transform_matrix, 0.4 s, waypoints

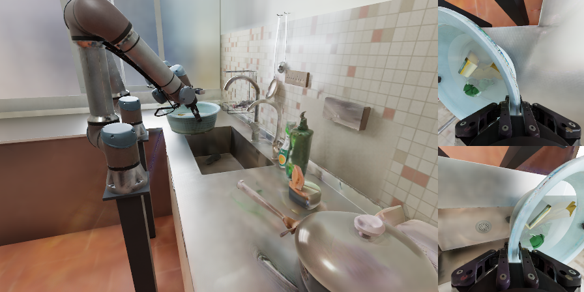R 368 106 346, 39 33 -86, -3 94 34, 24. L 354 431 343, 42 -29 -86, -4 94 -34, 24. Camera 130 -1134 701, 25 89 -38, 96 -28 0
right matrix: -0.920 -0.032 0.392 0.368 0.107 0.939 0.326 0.106 -0.378 0.342 -0.860 0.346; gripper: 0.024
left matrix: -0.906 -0.037 0.423 0.354 -0.174 0.941 -0.290 0.431 -0.387 -0.337 -0.859 0.343; gripper: 0.024

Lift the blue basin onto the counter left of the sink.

right matrix: -0.924 -0.170 0.343 0.394 -0.030 0.925 0.379 0.272 -0.382 0.340 -0.859 0.345; gripper: 0.000
left matrix: -0.873 -0.176 0.456 0.333 -0.307 0.923 -0.232 0.589 -0.380 -0.342 -0.859 0.342; gripper: 0.000
